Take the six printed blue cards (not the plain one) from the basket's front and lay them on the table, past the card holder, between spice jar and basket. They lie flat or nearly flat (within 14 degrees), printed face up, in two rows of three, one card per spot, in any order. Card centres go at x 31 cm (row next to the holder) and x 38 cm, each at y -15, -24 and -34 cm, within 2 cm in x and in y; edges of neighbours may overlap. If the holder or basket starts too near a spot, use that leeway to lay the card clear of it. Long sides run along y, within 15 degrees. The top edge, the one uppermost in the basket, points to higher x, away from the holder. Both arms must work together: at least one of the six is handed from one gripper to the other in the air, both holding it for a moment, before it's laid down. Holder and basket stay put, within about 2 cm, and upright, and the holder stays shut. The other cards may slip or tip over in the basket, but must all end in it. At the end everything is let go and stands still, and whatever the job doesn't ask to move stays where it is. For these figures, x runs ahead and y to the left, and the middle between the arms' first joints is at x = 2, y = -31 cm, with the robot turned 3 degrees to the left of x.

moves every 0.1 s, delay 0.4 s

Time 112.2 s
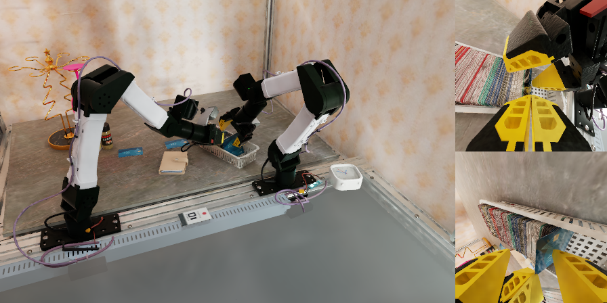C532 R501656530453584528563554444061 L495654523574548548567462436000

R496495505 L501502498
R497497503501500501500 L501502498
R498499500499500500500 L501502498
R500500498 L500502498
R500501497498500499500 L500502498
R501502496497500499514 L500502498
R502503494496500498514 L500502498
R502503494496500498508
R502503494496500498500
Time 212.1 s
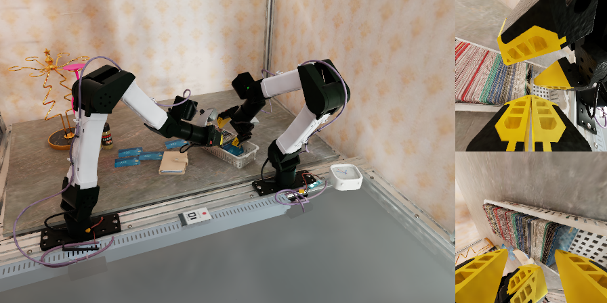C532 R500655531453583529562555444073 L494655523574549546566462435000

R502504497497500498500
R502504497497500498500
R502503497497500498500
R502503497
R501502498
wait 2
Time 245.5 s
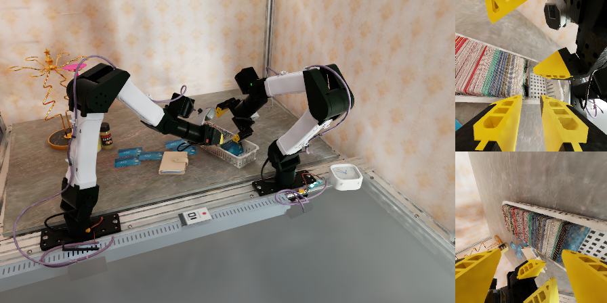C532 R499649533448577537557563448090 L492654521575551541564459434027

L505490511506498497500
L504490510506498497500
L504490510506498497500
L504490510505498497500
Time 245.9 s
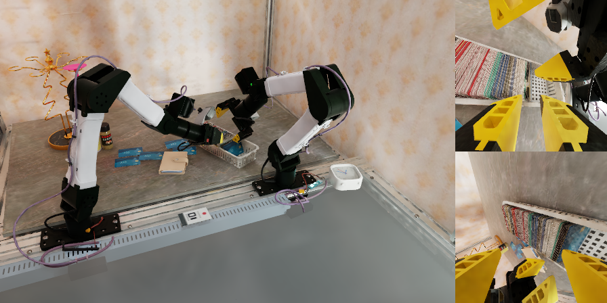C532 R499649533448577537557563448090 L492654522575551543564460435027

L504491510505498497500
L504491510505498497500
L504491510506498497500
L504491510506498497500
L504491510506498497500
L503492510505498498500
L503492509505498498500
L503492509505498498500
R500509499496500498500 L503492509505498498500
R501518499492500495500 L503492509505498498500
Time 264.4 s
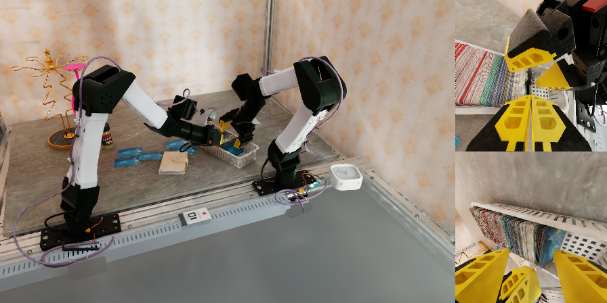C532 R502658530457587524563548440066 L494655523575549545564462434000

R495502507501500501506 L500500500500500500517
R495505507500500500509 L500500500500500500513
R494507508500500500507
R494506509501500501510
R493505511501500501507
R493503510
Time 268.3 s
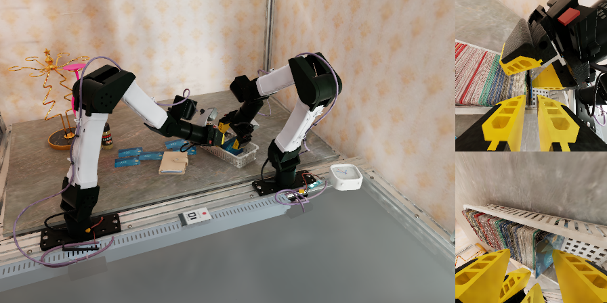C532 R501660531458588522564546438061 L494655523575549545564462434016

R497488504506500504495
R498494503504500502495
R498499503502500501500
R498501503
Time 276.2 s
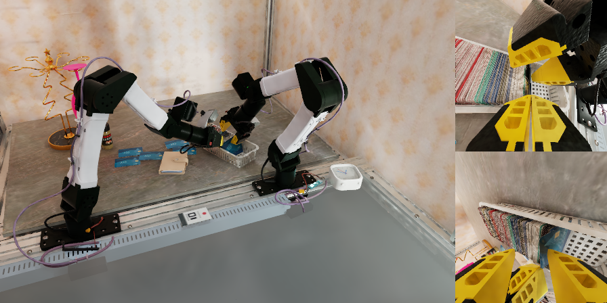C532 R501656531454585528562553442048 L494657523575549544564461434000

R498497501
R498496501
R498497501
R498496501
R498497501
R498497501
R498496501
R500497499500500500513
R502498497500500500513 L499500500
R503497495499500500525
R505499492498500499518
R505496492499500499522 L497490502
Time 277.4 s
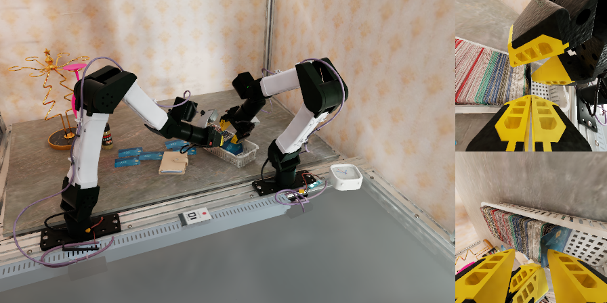C532 R500655532454584529562554442050 L495657523575549544564462434000

R506493491500500500513 L495479505
R505494492500500500507 L493468508501500499500
R505498493499500499500 L491456511
R505504492496500498500 L489449512
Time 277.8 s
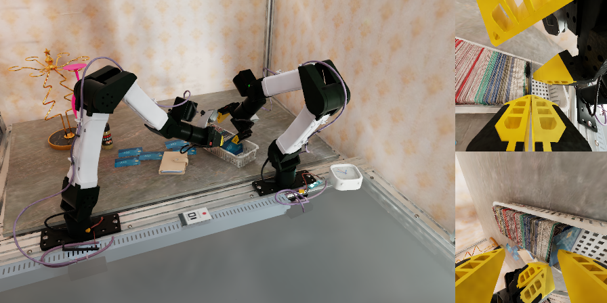C532 R499652533451580533559559446080 L495656523575549544564462434000

R506507491495500497500 L488447512
R507507489492500494500 L491459507
R508507488488500492500 L494471503
R509500489490498491495 L490483492
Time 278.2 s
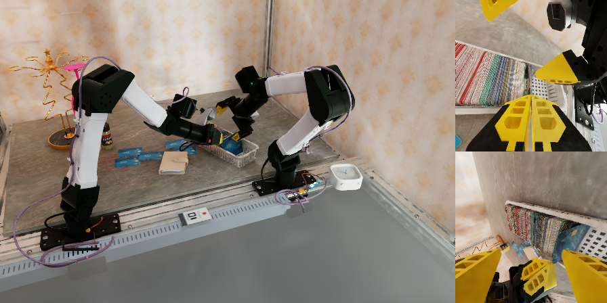C532 R499647534447576538557565450090 L494653524576549543564461433000

R510496489491496490495 L484488485498502501500
R512497487495491488484 L476486478
R514500487498486486487 L471486474
R515503486499484485481 L465486471501505502500
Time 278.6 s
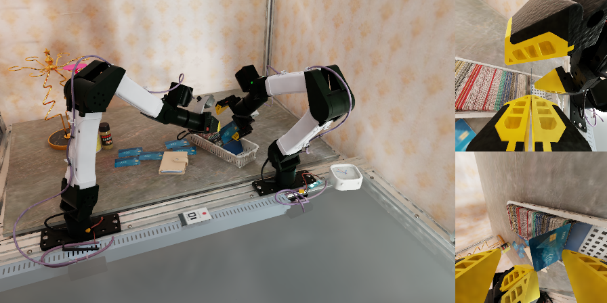C532 R499646534447576538557565450089 L492645527575547545564462433000

R515503486500482485487 L462486471502509504500
R512505485497485487493 L469488476502509504500
R510509483505473482495 L467489478503512506500
R508512482512461477500 L464492476503515508500
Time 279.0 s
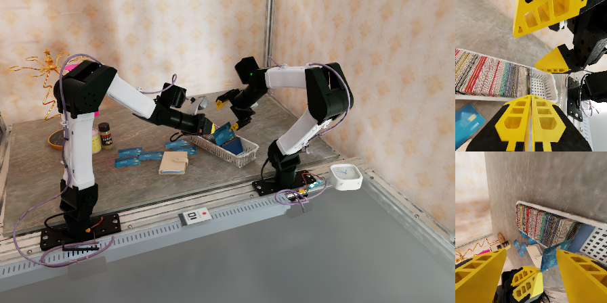C532 R499640536448575540562566457070 L486644522576548545564462433000

R507514482511464478500 L468495478502513508500
R507512483516458476500 L466491480503515508500
R507511484521451474500 L465489482504518509500
R507511484526444470492 L460490487504519510500
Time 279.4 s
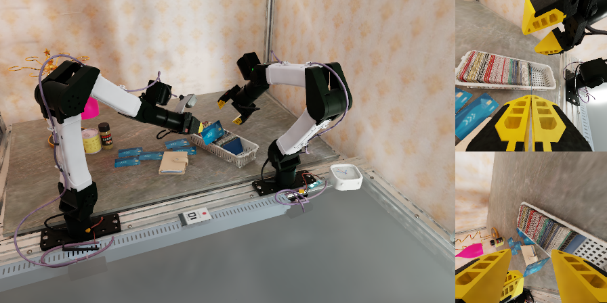C532 R500637537449576540574563477058 L476640518577548542560468427000

R506511484529440468492 L461486493505520510500
R506511484530438468492 L468487494505521510500
R506511484531437467495 L472494493503522511500
R495503483521447477500 L478502491499520510500
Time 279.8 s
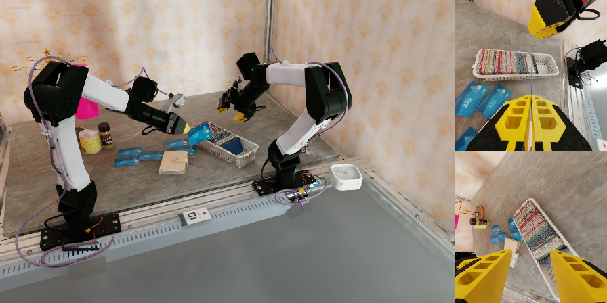C532 R500638536448576540586546523055 L465640517577553536554477419000

R483495480509456486500 L481505489497519509500
R474490478499463493500 L485502488495514506500
R470490473493466497500 L488498490495510503500
R474495470489469498500 L492498488494506501500
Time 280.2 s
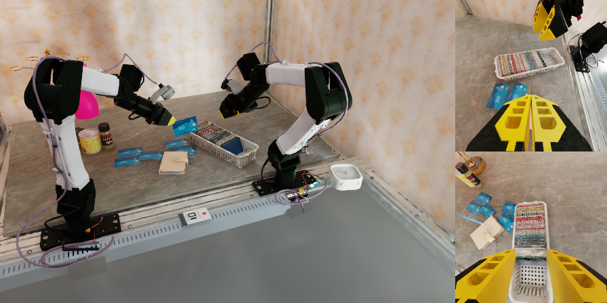C532 R500638535447575540565506575045 L455635522576557531542493410000

R476498469487471498500 L496499487493504500500
R479500470486472499500 L498498486492502500500
R480501470486472499500 L499497487492502499500
R483502469486471500500 L499496488492501499500
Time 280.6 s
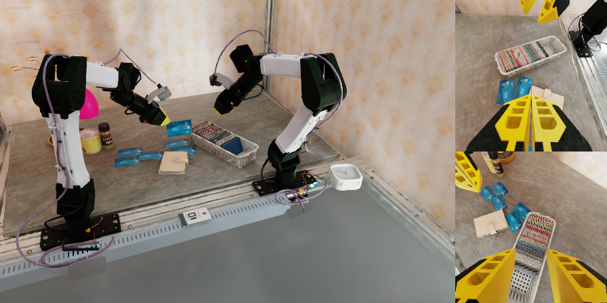C532 R491632535439573530536493593045 L451636524574562525532499405000

R484502469486471500500 L499496488493501499500
R486504468486471500500 L499496489493501498500
R488505468486471500500 L499496489493501498500
R490507468485472500500 L499496489492501499500
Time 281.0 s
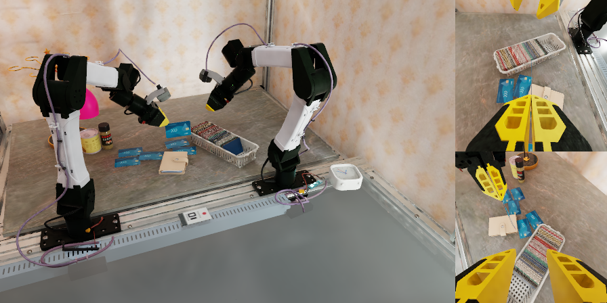C532 R483628534432572513514495599045 L450637524574563523530500405000

R491508468485472500500 L499496489492501499500
R488513467486480499500 L499495489492501498500
R486517467486487498500 L499495488493500498500
R486517468486492497500 L500495488493500498500
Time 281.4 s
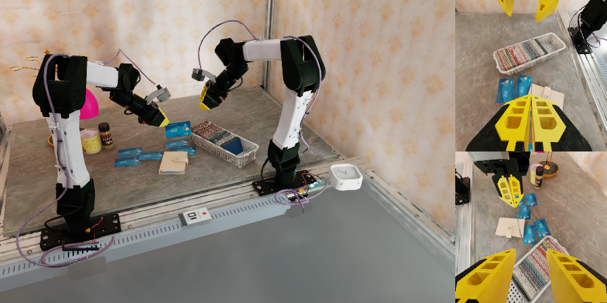C532 R477628533429570496490496599045 L450637524574563523530500405000

R488520474487495496500 L499495488493500498500
R492524478486498495500 L499495488493500498500
R495526479486499494500 L499495488493500498500
R497524480486500494500 L499495488493500498500
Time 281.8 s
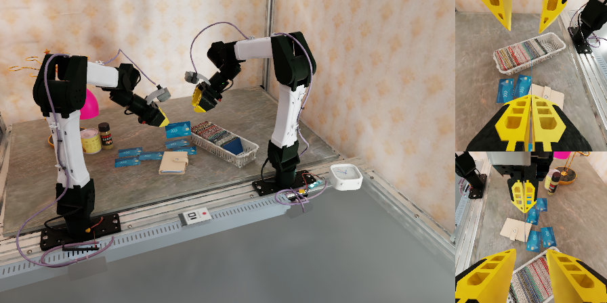C532 R471629530429569483473496596045 L450637524574563523530500404000

R500521482487500494500 L499495488493500498500
R502522482487500493500 L499495489493500498500
R502523482487500493500 L499496490494500499500
R502524480487499492500 L500495493496500499500
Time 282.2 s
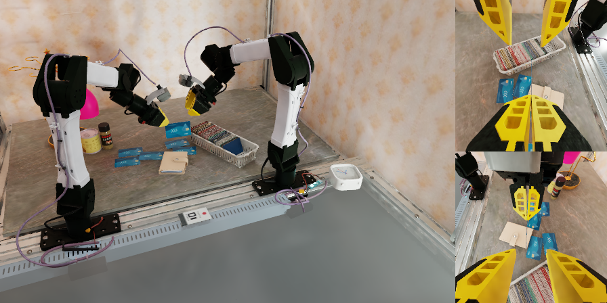C532 R466631528428567481470495595045 L450637524574563523530500404000

R505524481487499491500 L500495495497500499500
R509523482487499490500 L500494496
R511522483487500490500 L500494496
R511521483487500490500 L499495496
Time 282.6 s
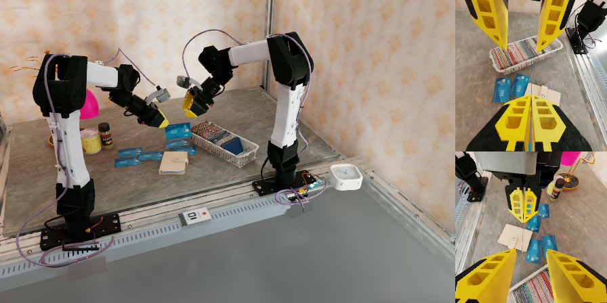C532 R464632527427566481471495596045 L450638522575563520529496404000

R511521483487500490500 L499495496
R511521483487500490500 L499495496
R511521483488500490500 L499495496
R511521483488500490500 L500495496
R510519484488499491500 L500495497
R510517484489499492500 L500495498
R510516484489499492500 L500496499
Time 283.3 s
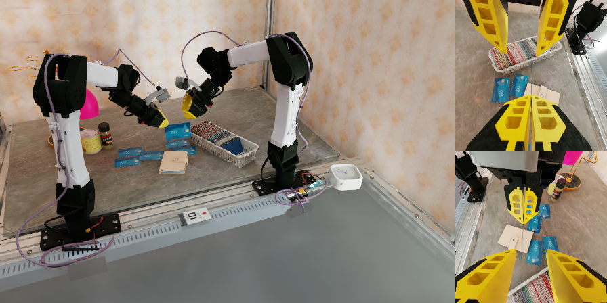C532 R464633527427566481471496595045 L450637522575563519529495404000

R510514484490499492500 L500496499
R509514484490499492500 L500496499
R509514484490499492500 L500496499
R509514484490499492500 L500496499
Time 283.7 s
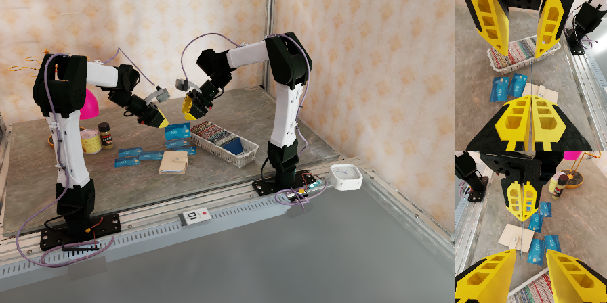C532 R464634527428567480471497596045 L450637521575563518529493405000

R510514485490499492500 L500496499
R510514485490499492500 L500497499
R510513485490500492500 L500497499
R510512485490500493500 L500497500
R510512485490499493500 L500497500
R510511485491499493500 L500497500
R510511486491499493500 L500497500
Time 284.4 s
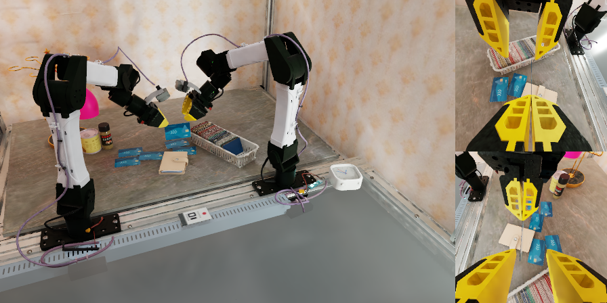C532 R464635526429567479471498596045 L450637521575563518529493405000

R510511486491499493500 L500498500
R510511486491499493500 L500498500
R510511486491499493500 L500498500
R510511486491499493500 L500498500
R509509486492499494500 L500498500
R507507488493499495500 L500498500
R506504490495499497500 L500498500
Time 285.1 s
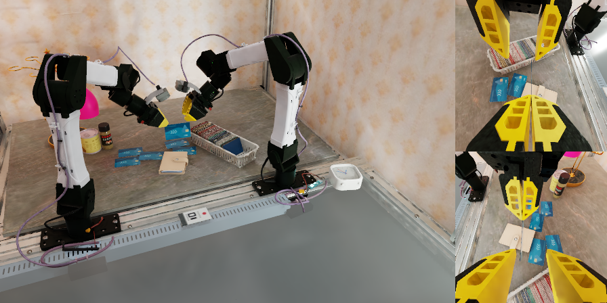C532 R464635526429567479471499596045 L450637521575563518529493405000

R505503492496500497500
R504503493496500498500
R504502493496500498500
R504502494496500498500
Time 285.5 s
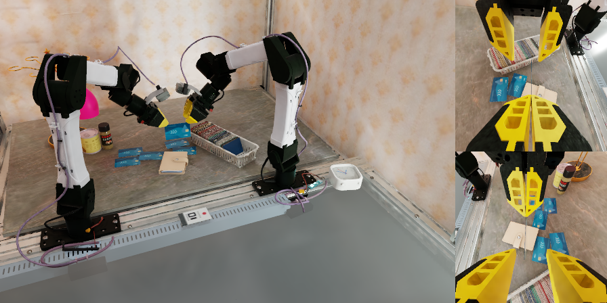C532 R465637525431569476471503596045 L450637521575563518529493405000

R504501494496500498500
R503501494496500498500
R503501494497500498500
R503501494497500498500
R503501494497500498500
R503501495497500498500
R504501495497500498500
R503501495497500498500
R504501495497500498500
R498502491498498499490
R493504488499496499490
R494504488498496499480
R497504493498498499485
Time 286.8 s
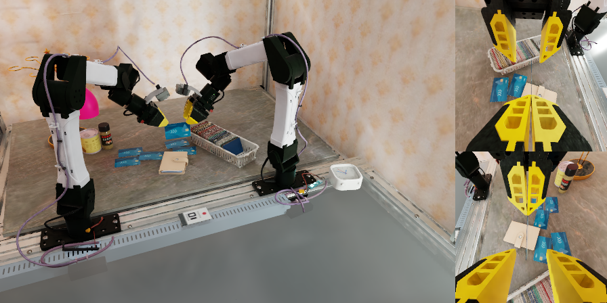C532 R465637524432569476470504595045 L450636521575563518529493405000

R500501499499500499492
hold
hold
hold
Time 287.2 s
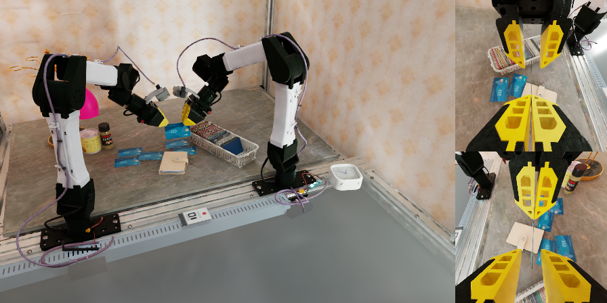C532 R464638521433569472467506594025 L450636521575563518529493405000

R501499500499501500488
R502498501500501500488
R502498501500501500486
R502498501500501500493
R502498500
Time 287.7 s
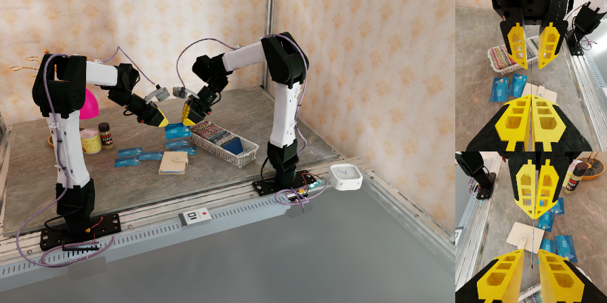C532 R464639521434569472467506594018 L450636521575563518529493405000

R502498500
R502498500
R502498500
R502498500
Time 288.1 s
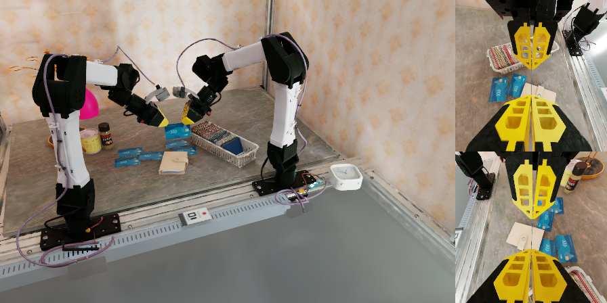C532 R463639521434569473468506594001 L451636520576563518529492405000

R502498500
R502498500
R502498500 L499500501501500501522
R502498500 L499500501501500501522
R501498499 L499500501501500501516
R501498499
R501498499
R501498500
R501498499 L495495500
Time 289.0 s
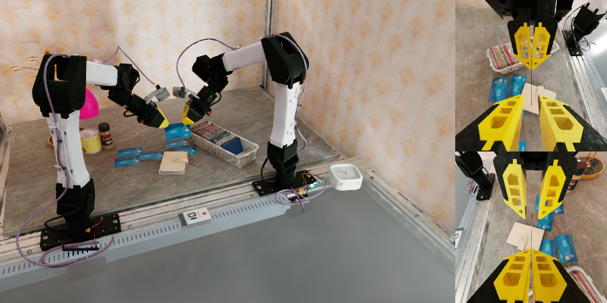C532 R463639521434569473468507595001 L451636520576563518529492405021

R501498499 L490490499
R501498499 L487485497
R501499499 L486484493
R501498499 L491486486501495499500
R501498499 L495489480503489498500
R497497508499499500500 L498497473504482497500
R492496516498499500500 L498504476504477496500
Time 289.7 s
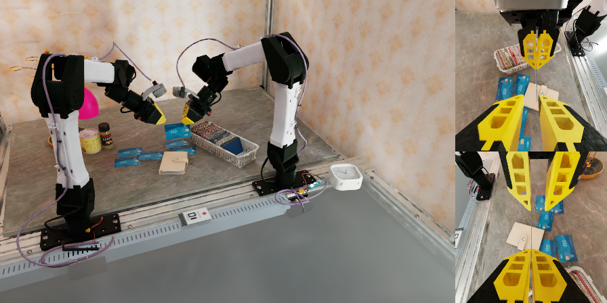C532 R463639521434569473468507595000 L447633522575562521530496405022

R482498525493499499500 L500514482503475495500
R475500531487500499500 L502519486503474494500
R470502530483499499500 L502523490503473494500
R469504527481499498500 L501523492504473494500
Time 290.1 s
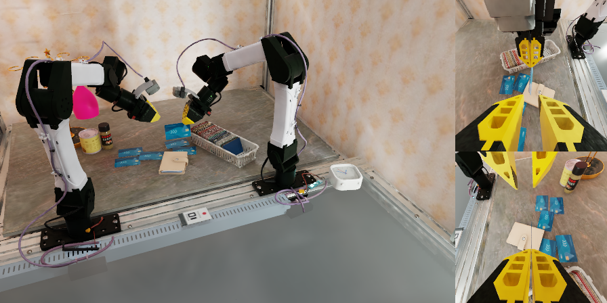C532 R463639521434570472468507594000 L444627515573559533540502408022

R477501516484499499500 L500515499503478495500
R477503513483499498500 L499515502504478495500
R476505513481500497500 L499518502505477495500
R471510517479500496500 L499523497505478495500
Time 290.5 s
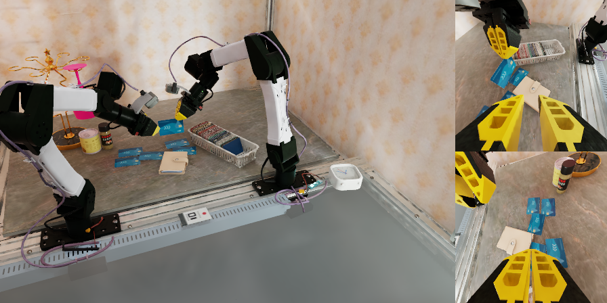C532 R455640532436569466469517594000 L444634505567556550558503419022

R473517513477501494500 L497520499505479495500
R479520505476501493500 L496512505504483496500
R484518499476501493500 L496507507502488497500
R491511495480501494500 L496504507501492498500
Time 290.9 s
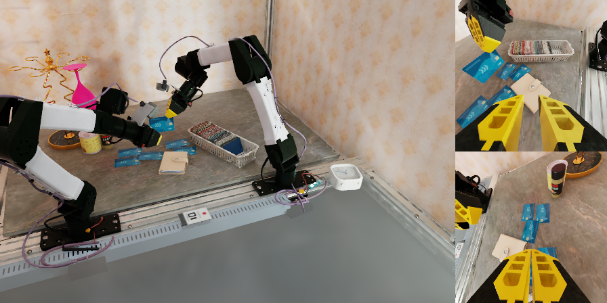C532 R445642540437565458468528590000 L445640501559552562571504429022

R495510493484501495500 L497505505500495499500
R498510492488501496500 L498506503500496499500
R496511493490502498500 L498507502500496499500
R495512495491501498500 L499506502500496499500
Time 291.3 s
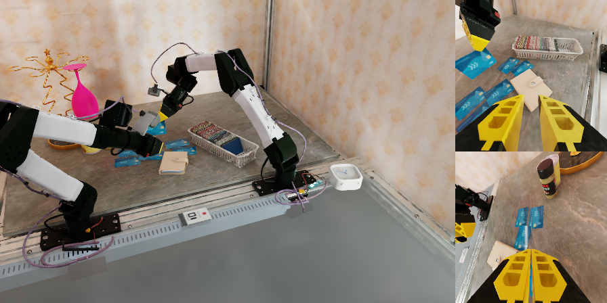C532 R437649546440561448470543585000 L445644500552550569578504438022

R495511495492501499500 L498507502499496499500
R495514495493501499500 L498508501499497500500
R496512495494501499500 L499508501499497500500
R496513495494501499500 L499508501
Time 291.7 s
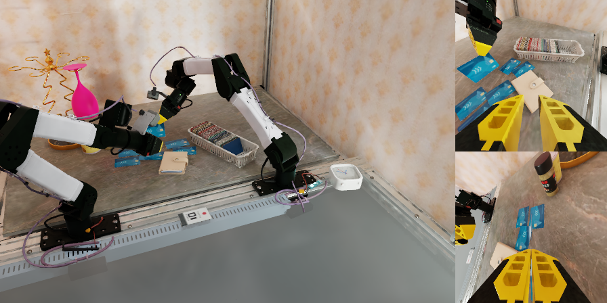C532 R437651545441559444471549582000 L444643500552549570579504439022

R496515495495501500500 L499508501499497500500
R496516495496500500500 L499508501
R496514495497500499500 L499508501
R495509497 L499508501
